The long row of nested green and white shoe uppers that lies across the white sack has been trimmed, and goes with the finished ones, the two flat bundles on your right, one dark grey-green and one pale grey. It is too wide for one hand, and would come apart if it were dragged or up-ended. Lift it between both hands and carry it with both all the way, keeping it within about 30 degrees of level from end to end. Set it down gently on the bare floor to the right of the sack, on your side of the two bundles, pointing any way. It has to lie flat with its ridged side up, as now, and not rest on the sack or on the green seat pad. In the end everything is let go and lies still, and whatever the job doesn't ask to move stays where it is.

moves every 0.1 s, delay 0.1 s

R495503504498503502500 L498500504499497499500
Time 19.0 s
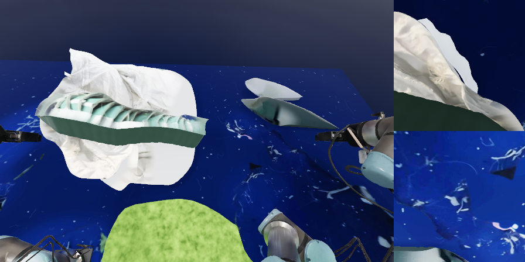C555 R632648351497588547400498498087 L366647341500587548400501500088

R489506507496506505500 L495499508498494498500
R480511514493512509500 L491498516497489497500
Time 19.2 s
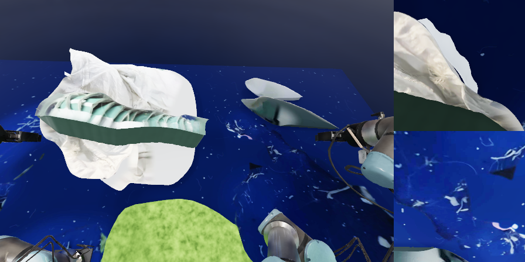C555 R632648351497589546400497499087 L366647341500588548400501499088

R472514520490517513500 L487497523495485496500
R461520528486523517500 L482496532494479494500
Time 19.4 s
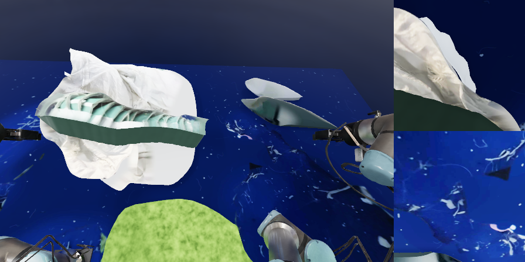C555 R630649352496590544400494503087 L365646342499588547400502495088

R453525534483529521500 L478496538492474493500
R445529540480533524500 L475495545491470492500
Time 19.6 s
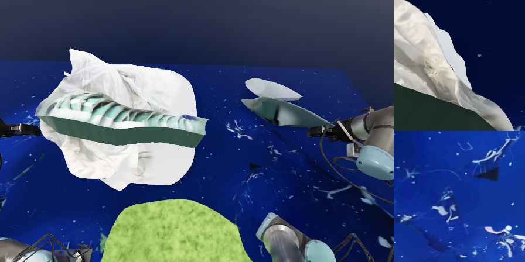C555 R625651355493592539402487512087 L363646346498589545401504487088

R439532544478536527500 L472495549490467491500
R435534546476538528500 L471494552489465490500
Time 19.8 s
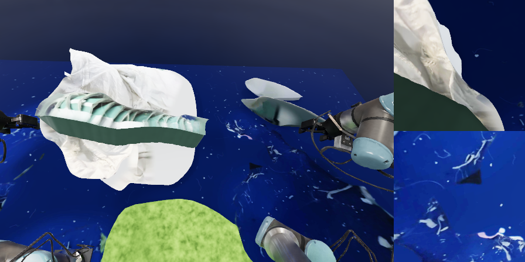C555 R619655359489594533406479527087 L360645351495591541403506475088

R432536547476539529500 L470494553489464490500
R430538547475540530500 L469494554489463490500
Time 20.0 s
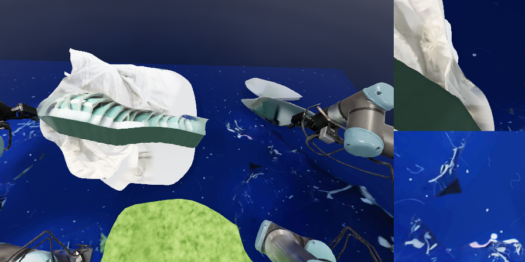C555 R611659365482595526414472543087 L356645357494593536408509461088

R430539548475540530500 L469495554489463490500
R430541548475540530500 L468495554489463490500
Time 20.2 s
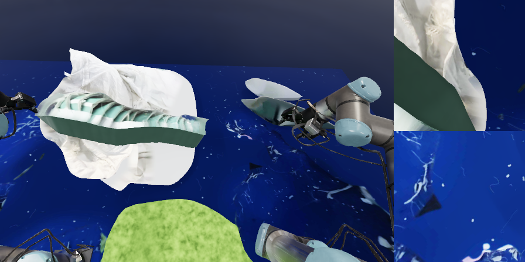C555 R603663370474595520427468560087 L353644363492595531416511447088

R430543548475540530500 L469495554489463489500
R431545549475540530500 L469495555489463489500
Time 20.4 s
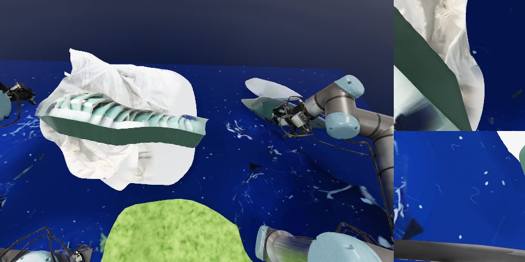C555 R594668376465593515442467575087 L349643370492596525425511434088

R431547549475541530500 L469495555488462489500
R431551549475541531500 L468495555488462489500
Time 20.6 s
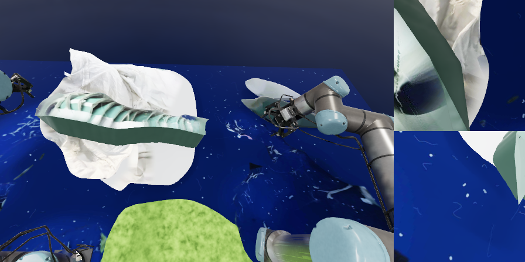C555 R586674381456589512460469586087 L345642376493598520437511423088

R431555549475540531500 L468495556488462490500
R434556546476538530500 L469495553489463490500
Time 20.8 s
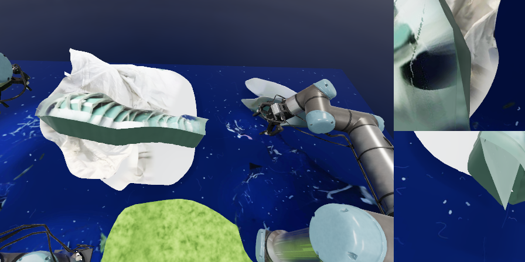C555 R578680387447584511479475595087 L341642383495599514451510414088

R437557544477536528500 L471496551489465491500
R445553538480531525500 L475496545490469492500
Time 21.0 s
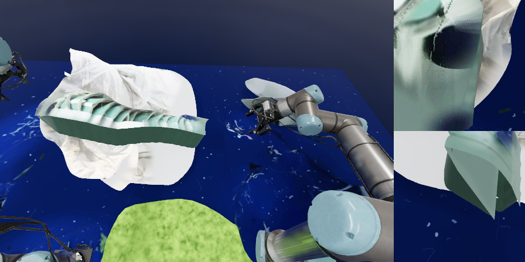C555 R569686393439578512498483599087 L337641389498600509465507407088

R452548533482528522500 L478497540491473492500
R462539525486522517500 L482498531493479494500
